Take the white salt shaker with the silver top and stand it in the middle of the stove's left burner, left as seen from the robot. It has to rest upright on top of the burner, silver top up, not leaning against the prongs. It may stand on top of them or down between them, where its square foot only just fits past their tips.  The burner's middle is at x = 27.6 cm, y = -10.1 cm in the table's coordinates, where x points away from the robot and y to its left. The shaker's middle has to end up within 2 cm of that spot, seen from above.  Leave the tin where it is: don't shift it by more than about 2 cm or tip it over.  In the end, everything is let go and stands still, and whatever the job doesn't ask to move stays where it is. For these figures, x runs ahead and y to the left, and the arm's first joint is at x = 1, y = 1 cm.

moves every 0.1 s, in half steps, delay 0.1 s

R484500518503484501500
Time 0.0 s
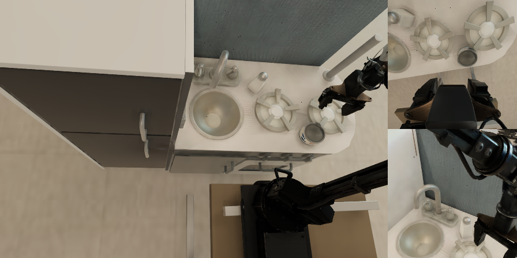C571 R605628306494599485403498523056

R474500532504466498500
R461500547506456498500
R451500555507454497500
R452502561510454498500
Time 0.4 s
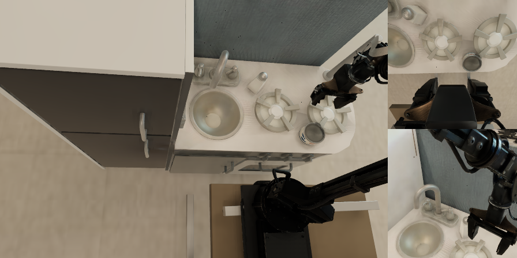C571 R598628312497599487400497501056

R452506561510454498500
R450510562508456499500
R448512563508456499500
R449518560508456499500
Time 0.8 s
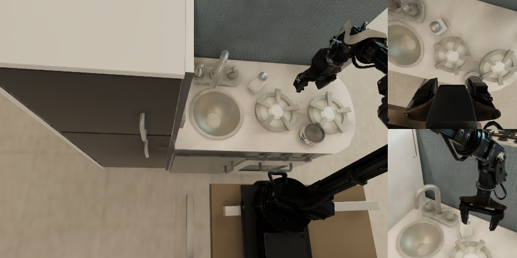C571 R589630324500600492404498472056

R450520558508454499500
R452528557508456499500
R457532553509460501500
R473524533504474500500
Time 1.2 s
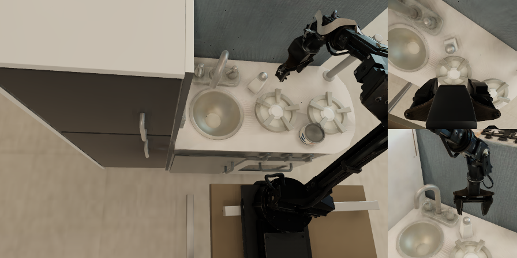C571 R580635334502600497416499445056

R480524524504478498500
R486526523506476500500
R486528523506476500500
R489524520504482498500
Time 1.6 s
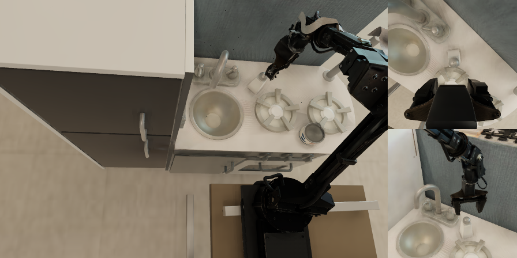C571 R576640338501600499425500434056

R494514516504488498500
R496512510504492498500
R498512512504496498500
R499514509
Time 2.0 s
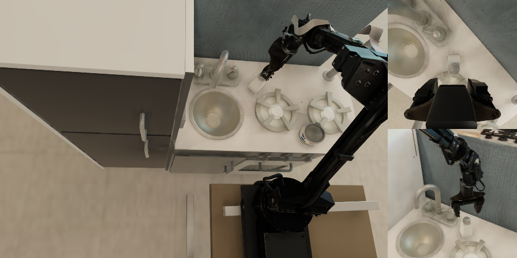C571 R575644339502600500428501431056

R501514508
R499514509
R499512509502496499500
R499506509
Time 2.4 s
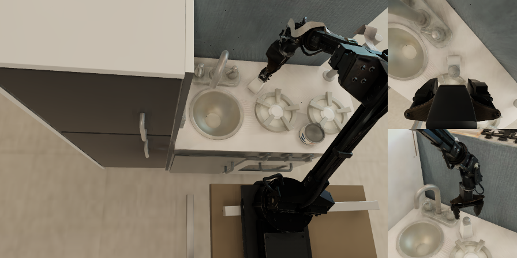C571 R575646339502600499428500431056

R501500508
R501498508
R501498508
R500498511
R500498511
R502496510
R501498508
R501498508
R501498508
R501498508
R501498508
R500498506
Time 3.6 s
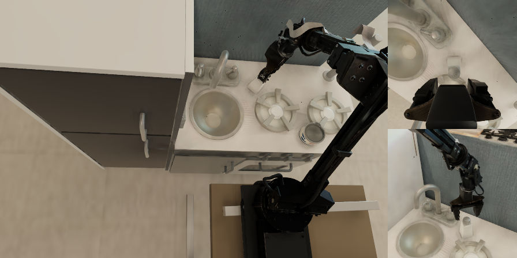C571 R575646340502600500429501430056

R500498504
hold
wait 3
R503520501
R503536501500498500500
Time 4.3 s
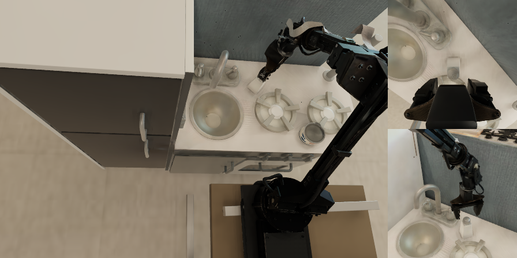C571 R575647341502600502429502430056

R504540498
R504530498
R502522499
R502520499500498500500
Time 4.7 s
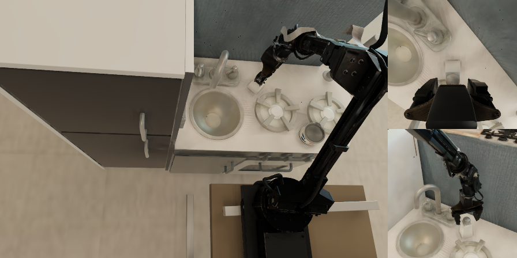C571 R575654341502600501430502429056

R502518499
R504516498
R502516499
R502516499
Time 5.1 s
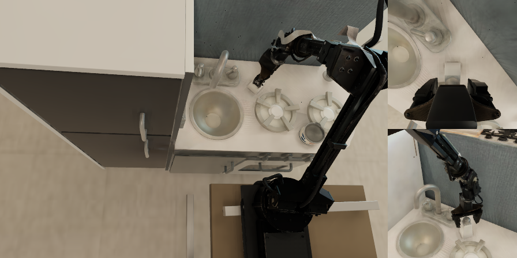C571 R575657341502600501431502428056

R502514499
R502508499500500500460
R502504499500500500460
R504502498500502500460
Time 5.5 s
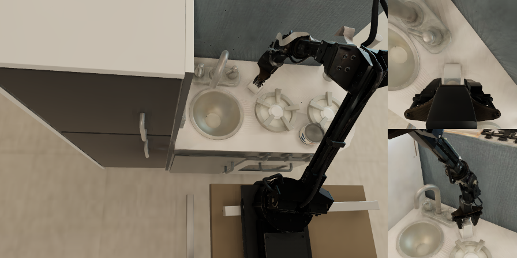C571 R575658341502600501431502427028

R504500498500502500472
R502500499500502500472
R502500499500502500472
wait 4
R502482499
R502464499
R505446496491486499490
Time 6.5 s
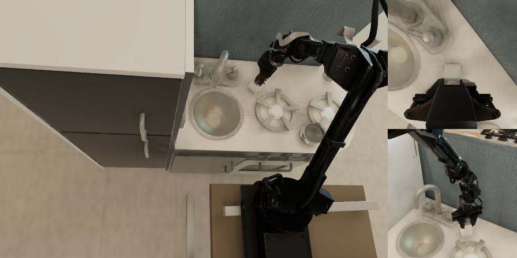C571 R575658341502600501431502427028

R508430492483472496490
R525436481487470495490
R542450465489472494490
R539466464490482496490
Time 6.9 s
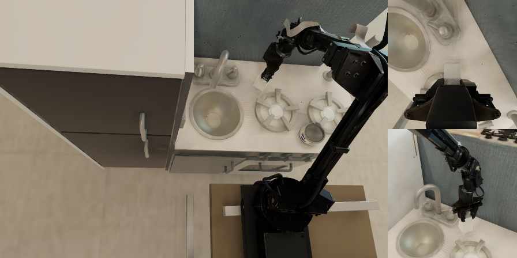C571 R576646339503600493447496415028

R545486453487484495490
R557496444485480495490
R557498439485482495490
R540498460490492496490
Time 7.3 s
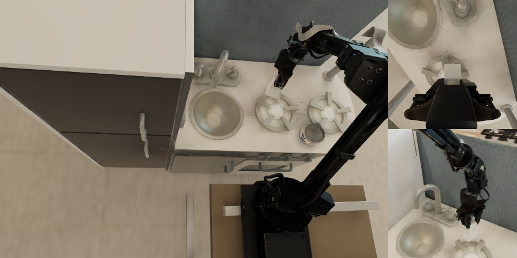C571 R584645330507599486459490409028

R530506468490490498490
R527514471490484496490
R528516469490486496490
R524516470490490498490
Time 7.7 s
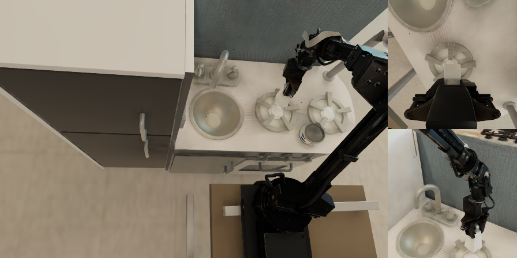C571 R588646326511598482467487407028

R520514474490492498490
R511512485495496498490
R502514490
R499516492
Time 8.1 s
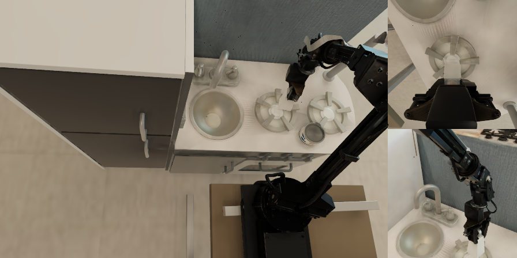C571 R590648325512598482470486406028

R496516491
R495516493
R497510493
R501506491
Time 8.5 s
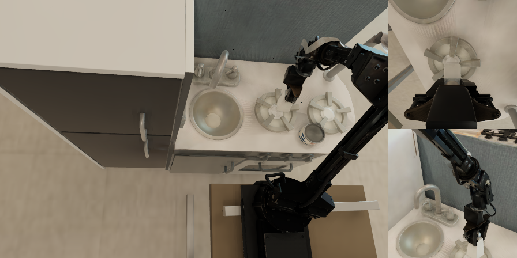C571 R590650325512597481470485406028

R503502492
R503502492
R503502492
R503502492
R503502492
R503502492
R503502492
R501502493
hold
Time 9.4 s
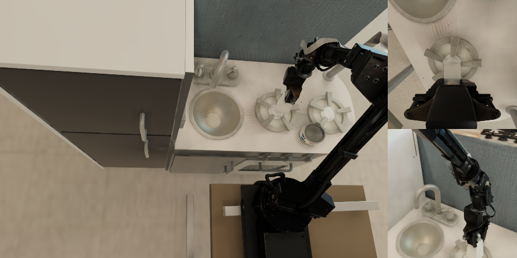C571 R590651324512597480470485406029

hold
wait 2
R493512499
R486524502
R478522505
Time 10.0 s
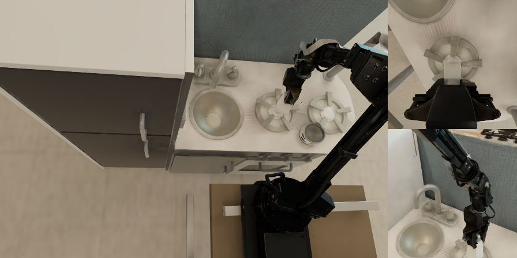C571 R589653324512597481468485406029

R473514507
R480504508
R491504504512498508490
R499504503527500517490
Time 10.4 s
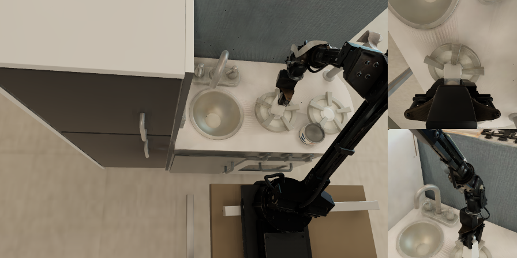C571 R587655324513597482470486405029

R504504494524500516490
R505502491515504511490
R503502492513502510490
R504504490515502509490
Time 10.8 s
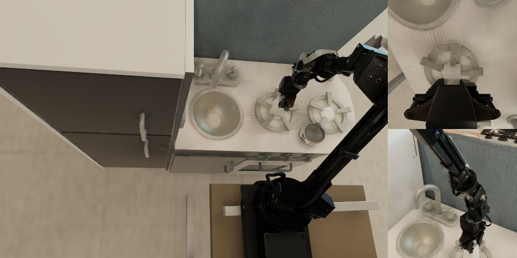C571 R588656323504600497473498404029

R505506487512502508490
R503502492507502506490
hold
hold
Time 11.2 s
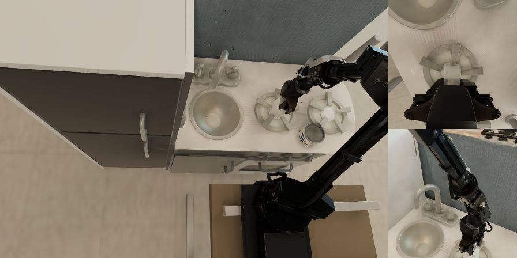C571 R588656322502600502473502404029

hold
hold
hold
hold
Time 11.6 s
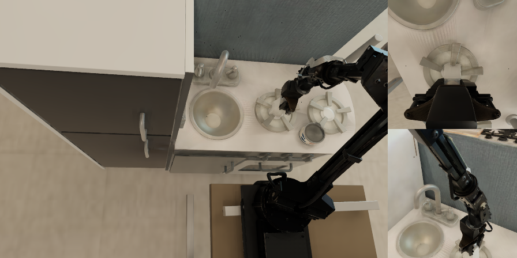C571 R588656322501600502472502404029

hold
R500500500500500500517
R500500500500500500517
R500500500500500500514
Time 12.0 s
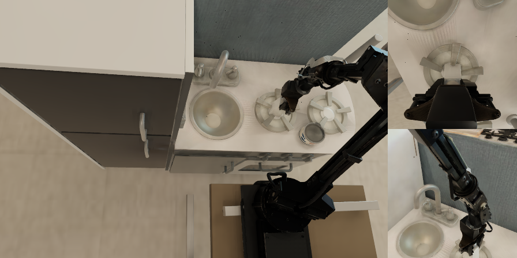C571 R588656321501600501472502404042

hold
hold
hold
hold
R501482502502500499512
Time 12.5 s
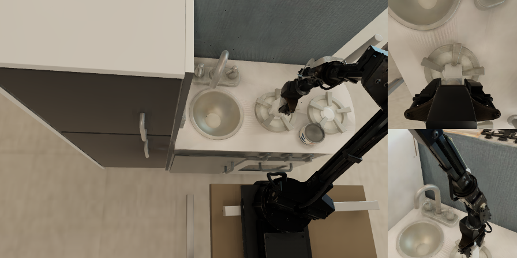C571 R588656321501600501472502404044

R501466502502500499512
R500448500500500500507
R501428502
R502416504
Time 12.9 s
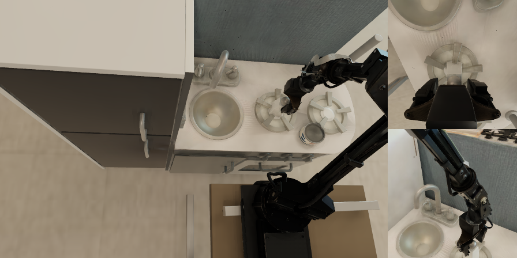C571 R588648321500600500472500404055

R502412504
R504444505
R506474508
R505492507
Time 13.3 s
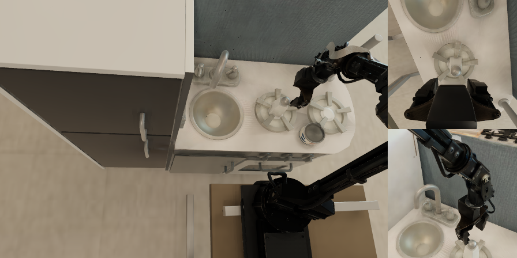C571 R588638320500600501472501404055

R504496505
R502496506
R502496506
R504496505
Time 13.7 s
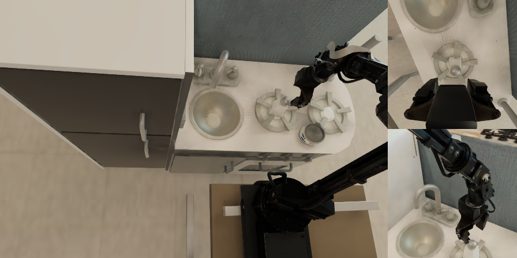C571 R588638320500600501472501404055

R504494505
R504494505
R502496506
R504496505
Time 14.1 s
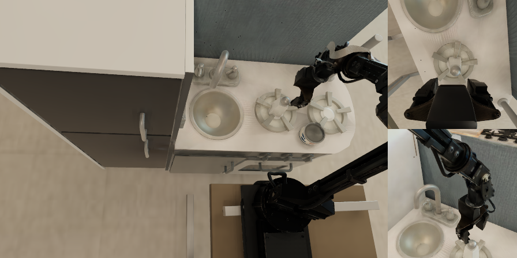C571 R588638320500600501472501404055

R504496505
R504496505
R502496506
R504494505
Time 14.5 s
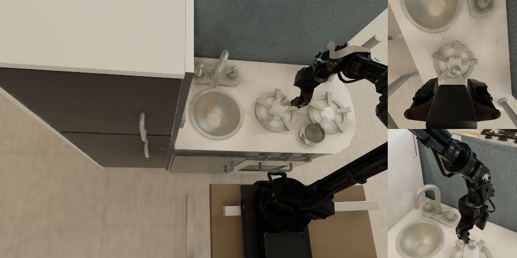C571 R588638320500600501472501404055

R504494505
R504496505
R504496505
R502496506
R504496505
R504494505
R502494506
R502496506
R504496505
R504496505
R504494505
R502494506
R502496506
R504496505
R504496505
R504496505
R502496506
R504494505
R504494505
R502496506
done
